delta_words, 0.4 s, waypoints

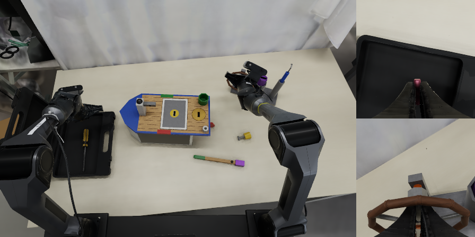R 262 752 559, 18 57 80, 89 26 -39, 5. L -380 766 396, -21 94 27, 95 13 29, 6. Camera 866, -1 90 45, 100 1 0

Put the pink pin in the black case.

R close 5 L left 10 down 68 away 10 tipaway 1 ccw 1 close 6
